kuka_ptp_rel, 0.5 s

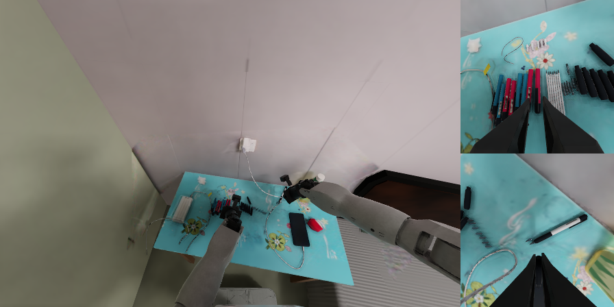R joints -39 -47 75 74 -64 -39 1, 578 -260 87, 26 21 -94, 50 -86 -6, 8. L joints -3 4 -27 -76 6 33 -24, 523 59 44, 67 9 -73, -17 -95 -27, 20. Torso joints -135. Base. Camera 157 61 944, 65 0 -76, 0 -100 1

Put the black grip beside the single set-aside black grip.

R: PTP_REL {A1 7.68, A2 -7.09, A3 -2.83, A4 12.19, A5 -3.36, A6 5.74, A7 -11.12}
R: GRIP(0.0)
L: PTP_REL {A1 -3.96, A2 3.50, A3 1.15, A4 -7.73, A5 0.28, A6 2.90, A7 0.22}
L: GRIP(30.0)
SET_base({forward 0.1, left 0.0, turn_left -0.15})
